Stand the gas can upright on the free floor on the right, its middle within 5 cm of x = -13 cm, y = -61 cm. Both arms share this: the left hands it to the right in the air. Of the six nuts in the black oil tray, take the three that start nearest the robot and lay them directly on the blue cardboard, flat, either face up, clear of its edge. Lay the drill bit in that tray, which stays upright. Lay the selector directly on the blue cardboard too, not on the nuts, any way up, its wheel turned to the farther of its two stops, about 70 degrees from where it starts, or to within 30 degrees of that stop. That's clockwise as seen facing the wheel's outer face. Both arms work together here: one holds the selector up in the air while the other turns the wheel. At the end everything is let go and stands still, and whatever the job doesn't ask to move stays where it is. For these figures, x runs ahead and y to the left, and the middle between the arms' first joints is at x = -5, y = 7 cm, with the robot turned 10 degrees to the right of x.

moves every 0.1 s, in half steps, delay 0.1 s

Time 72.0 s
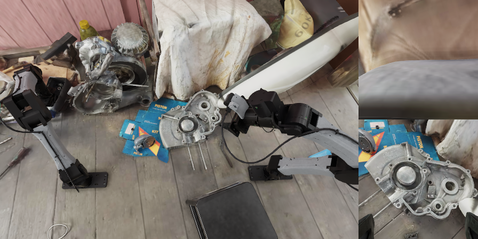C564 R544660335441568543547486587085 L327731384482598495507507600011

L497508490492500499490
L500490498496500502490
L504470502
L506452506
L507432513
L509422515502498506490
L511422513505498508490
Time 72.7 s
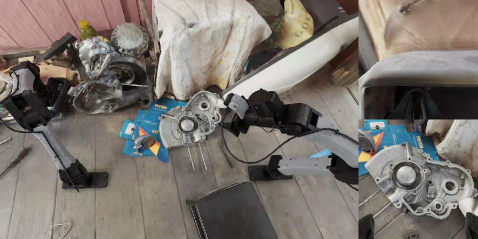C564 R544660335441568543547486587085 L328722383483598492507509599011

L511426511507498509490
L513438493507498509490
L509430489513498511490
L508432481515500511490
L504438478515500511490
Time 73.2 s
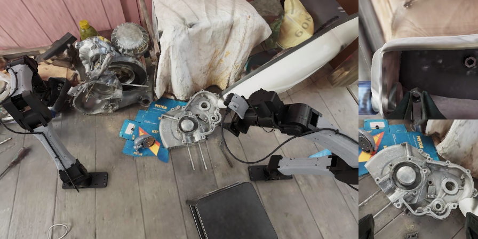C564 R544660335441568543547486587085 L331715383481598496506506600011

L501444484511500511490
L499448492509502511490
L498458496507502511490
L498470494503500508490
L499476492502500506490
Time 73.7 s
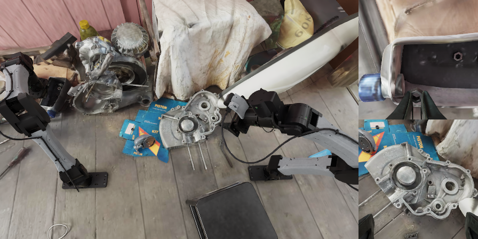C564 R544660335441568543547486587085 L331708382477597504506498600011

L497480492
L497480492
L496480494500500506490
L498478494502502506490
L496478494502500506490
L496478494502500506490
L498478494502500506490
L498478494502500506490
L498478494500500506490
L496478494500500506490
L501474482502502506490
L506470468500502504490
L525458436500504502490
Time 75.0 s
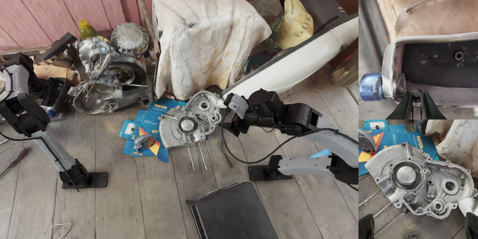C564 R544660335441568543547486587085 L332708381477597503506498600011

L541448415500506502490
L565440393498512502490
L579438382498514502490
L599450385498514500490
L613462392498514500490
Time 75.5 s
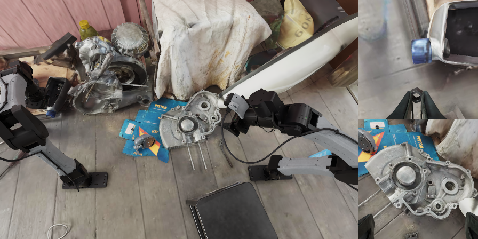C564 R544660335441568543547486587085 L343700361479598502510500600011

L630478408496516502490
L637488418496514504490
L646498431498512504490
L649502439500508506490
L650508452500506506490
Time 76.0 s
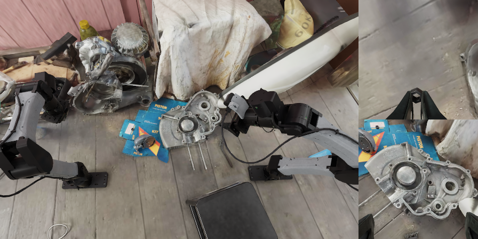C564 R544660335441568543547486587085 L378697344481598506529500596011

L647514463502502506490
L647518487504500506490
L650518506506500504490
L649528522504500504490
L651530538504502502490
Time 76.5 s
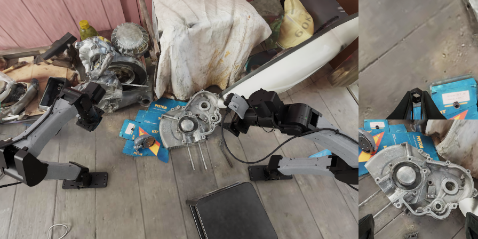C564 R544660335441568543547486587085 L413702340483598507543501590011

L651532546506504500490
L649534546504506500490
L631540538504506500490
L616542535504506500490
L586548527
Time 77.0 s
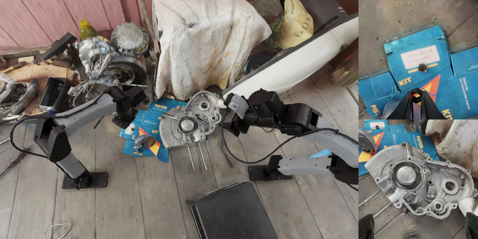C564 R544660335441568543547486587085 L443711348484598509551500586011

L566554523504502502490
L537558511502500504490
L518560503500500506490
L506548502497498508490
L498542502495498510490
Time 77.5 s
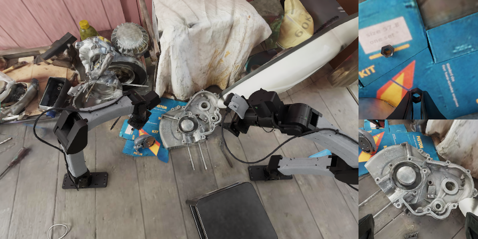C564 R544660335441568543547486587085 L453722351485598511552499585011

L496530500495500510490
L496518500498500506490
L496510500
L496508500
L496508500
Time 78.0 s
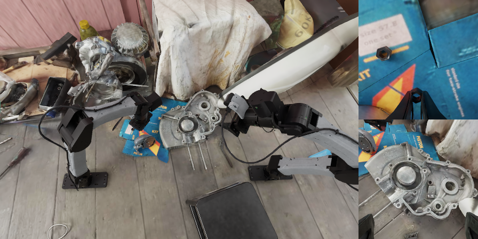C564 R544660335441568543547486587085 L453725351484598509552501585011

L496508500
L496508500
L496508500
L496508500
L496508500
L496504502
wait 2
L500498504
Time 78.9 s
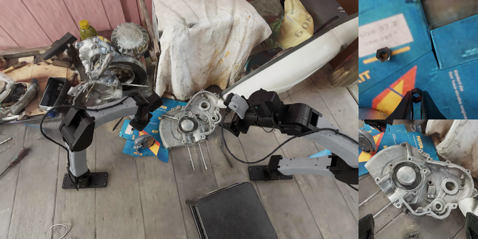C564 R544660335441568543547486587085 L453726351483598508552502585011

L500498504
L500498504
L500498504
L500498504
L500498504
L500498502
L502496502
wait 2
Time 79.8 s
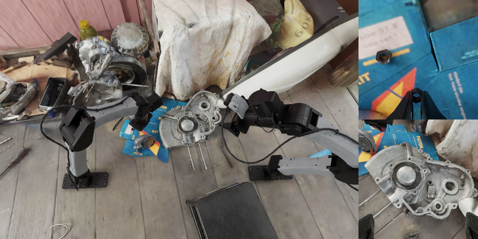C564 R544660335441568543547486587085 L453726351482598509552502585011

L500504496500500500490
L499512492500500502490
L499520490
L499530490
L495536488
L493540487498498502490
L493532487
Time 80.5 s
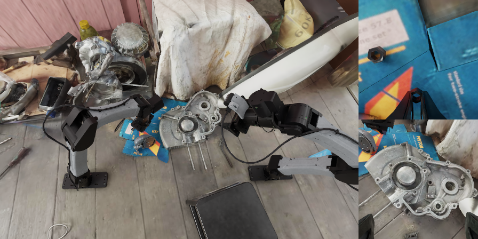C564 R544660335441568543547486587085 L454729351482598510552501585011

L493524487
L491518487
L491514487
L491512487496500504518
L491510489496500504518
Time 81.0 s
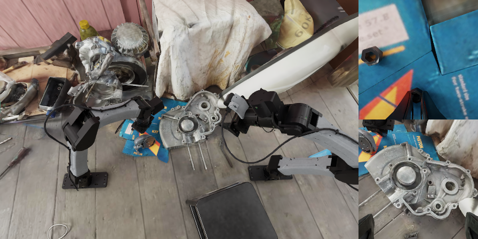C564 R544660335441568543547486587085 L454732351482598510552500586014

L493510489496500502513
L493510491
L493510489
L493510489
L494488496498500500500
L498466502500502498500
L492432503
L489398507504502494500
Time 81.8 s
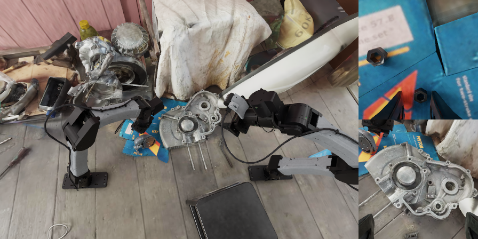C564 R544660335441568543547486587085 L453730350480598508552504586027

L460386497505500492500
L433384489505498492500
L387396477505494492500
L354416465502492494500
L329430453500492498500
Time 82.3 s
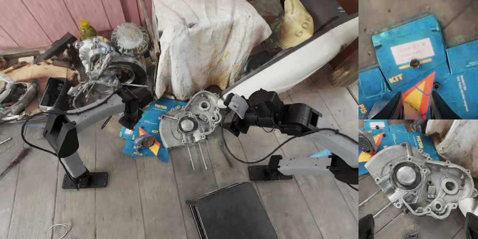C564 R544660335441568543547486587085 L441712347481598508548502588027

L323434452500494498500
L323442458500496498500
L324450468498498498500
L324456488500502500500
L325460506504506500500
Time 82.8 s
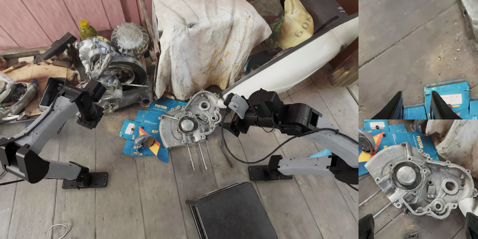C564 R544660335441568543547486587085 L399697342482598508532499595027

L324474520500508500500
L325478532500510500500
L332484551500512500500
L337492557500512498500
L356498575502512498500
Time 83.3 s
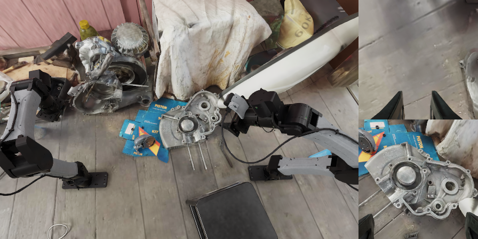C564 R544660335441568543547486587085 L360694349479598503523501597027

L373502588506510500500
L403510611510508505500
L420516626513504507500
L443522642515500509500
L456526651515498511500
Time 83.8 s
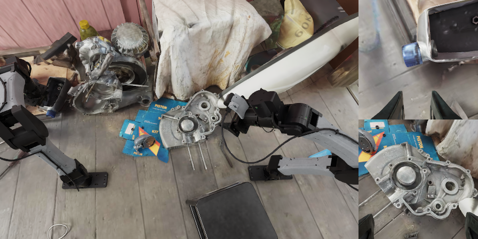C564 R544660335441568543547486587085 L337699372476597508524498597027

L469534636513496509500
L476538623510496507500
L473544586504494502500
L471548560500494500500
L476548530496498496500
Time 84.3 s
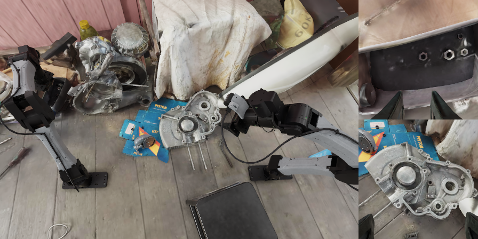C564 R544660335441568543547486587085 L332708395472595512523494597027

L477544516494500494500
L485536507494500494500
L490532503494500494500
L492518497496500494500
L492506497
